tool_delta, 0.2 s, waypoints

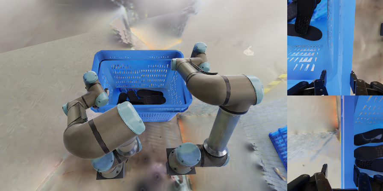R 344 986 756, 0 100 -1, -100 0 0, 49. L -329 978 527, -12 99 0, 1 0 -100, 45. Camera 1458, -1 85 52, 100 1 0

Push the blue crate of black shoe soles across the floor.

R506484499500499506499 L503470499501498506499
